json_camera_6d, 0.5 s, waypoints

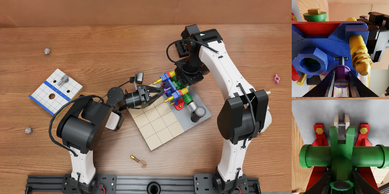R 140 -57 827, -19 45 87, 48 82 -32, 26. L 59 -20 808, 96 -27 10, 0 -33 -95, 18. Camera 888, 0 -36 -93
{"right": {"position": [0.140, -0.057, 0.827], "rotation": [0.854, -0.360, 0.375, 0.484, 0.815, -0.319], "gripper": 0.026}, "left": {"position": [0.059, -0.020, 0.808], "rotation": [-0.286, -0.906, 0.311, 0.004, -0.326, -0.946], "gripper": 0.018}}

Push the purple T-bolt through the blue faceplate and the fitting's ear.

{"right": {"position": [0.140, -0.057, 0.827], "rotation": [0.854, -0.360, 0.375, 0.484, 0.815, -0.318], "gripper": 0.000}, "left": {"position": [0.066, -0.023, 0.809], "rotation": [-0.285, -0.906, 0.313, 0.005, -0.328, -0.945], "gripper": 0.000}}
